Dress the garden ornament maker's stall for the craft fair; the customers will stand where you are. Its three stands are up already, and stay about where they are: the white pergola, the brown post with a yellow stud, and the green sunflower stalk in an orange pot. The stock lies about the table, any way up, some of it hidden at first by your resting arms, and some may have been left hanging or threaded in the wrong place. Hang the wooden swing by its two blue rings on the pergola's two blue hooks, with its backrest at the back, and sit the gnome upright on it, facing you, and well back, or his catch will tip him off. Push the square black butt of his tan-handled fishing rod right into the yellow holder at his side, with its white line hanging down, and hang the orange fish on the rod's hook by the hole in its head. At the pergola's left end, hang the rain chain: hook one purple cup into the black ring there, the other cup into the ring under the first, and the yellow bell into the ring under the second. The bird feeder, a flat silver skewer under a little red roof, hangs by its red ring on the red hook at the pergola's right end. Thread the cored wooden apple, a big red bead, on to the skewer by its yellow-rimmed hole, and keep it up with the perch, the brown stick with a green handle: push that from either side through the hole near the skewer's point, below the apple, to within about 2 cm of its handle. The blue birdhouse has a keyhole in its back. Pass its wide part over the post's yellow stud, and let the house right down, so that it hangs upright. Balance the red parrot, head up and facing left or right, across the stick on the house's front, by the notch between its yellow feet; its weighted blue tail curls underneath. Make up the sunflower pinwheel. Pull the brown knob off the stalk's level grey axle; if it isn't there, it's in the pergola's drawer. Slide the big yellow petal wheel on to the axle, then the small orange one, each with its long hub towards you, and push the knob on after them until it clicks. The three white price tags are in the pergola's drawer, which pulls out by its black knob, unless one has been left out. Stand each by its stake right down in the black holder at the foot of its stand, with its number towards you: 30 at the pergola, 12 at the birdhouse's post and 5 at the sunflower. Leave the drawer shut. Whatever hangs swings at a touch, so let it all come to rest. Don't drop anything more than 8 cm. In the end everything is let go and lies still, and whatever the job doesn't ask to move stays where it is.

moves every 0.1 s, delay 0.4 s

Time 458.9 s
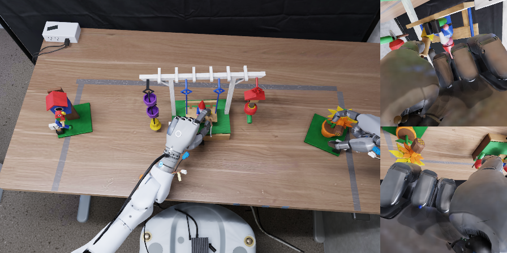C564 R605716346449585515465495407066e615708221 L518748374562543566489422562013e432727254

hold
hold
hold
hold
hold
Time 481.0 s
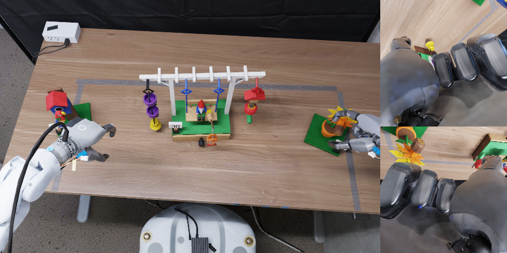C564 R605716346449585515465495407067e615708221 L437725341512599508512490599053e390689220

L464494497499490491500
L464493496499490489500
L465495497498490490500
L465494497498490490500
L467492497499491490500
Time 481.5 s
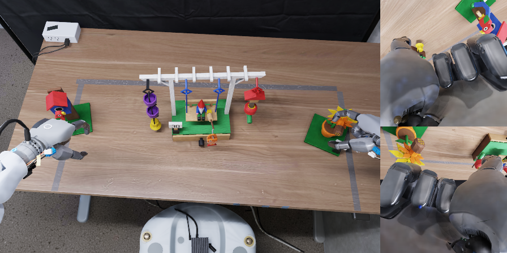C564 R605716346449585515465495407067e615708221 L424722341525597507497493600053e393691216

L467492498499491491500
L480495499499494495500
L483497499500495496500e503506502
L485497498500496495500e503506502
L483496499500495495500
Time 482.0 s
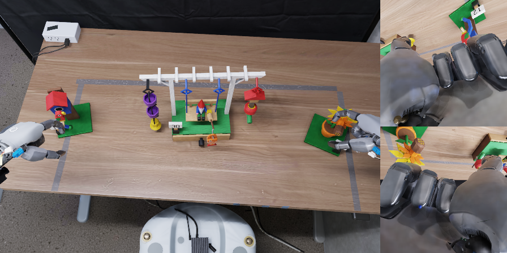C564 R605716346449585515465495407067e615708221 L409718340540591509481498598053e394692214

L486496500499496496500
L489498499499497496500
L490498499500497497500
L491498499500497498500
L491499499500497497500
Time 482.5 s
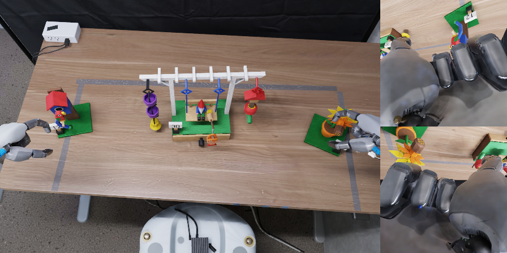C564 R605716346449585515465495407067e615708221 L400716340547587512473502596053e395694214

L491499499499498497500
L493500499
L497499500
hold
hold
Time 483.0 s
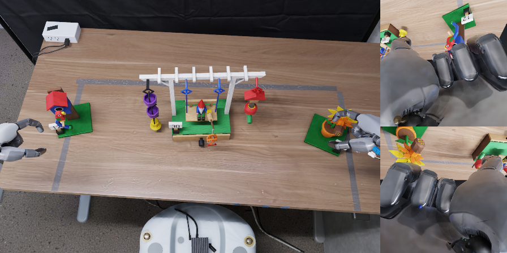C564 R605716346449585515465495407067e615708221 L396715339551585513469504595053e395694214

hold
hold
hold
hold
hold
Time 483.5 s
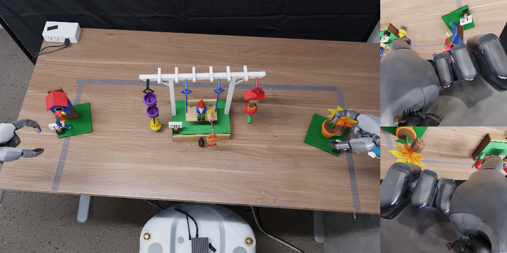C564 R605716346449585515465495407067e615708221 L396715339551585513469504595053e395693214

hold
hold
hold
hold
hold
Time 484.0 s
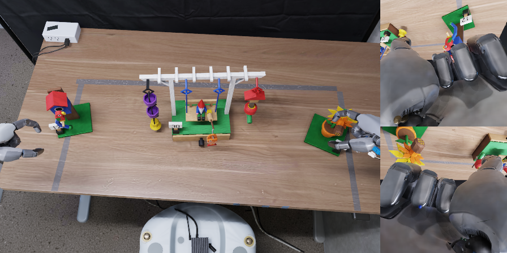C564 R605716346449585515465495407067e615708221 L396715339551585513469504595053e395694214

hold
hold
hold
hold
hold
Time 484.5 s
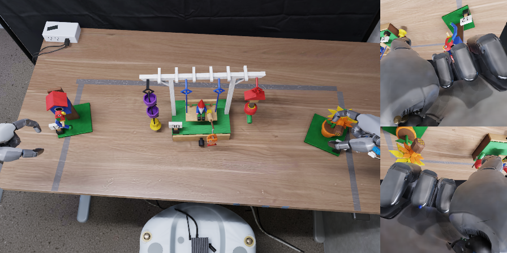C564 R605716346449585515465495407067e615708221 L396715339551585513469504595053e395694214

hold
hold
hold
hold
hold
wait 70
done
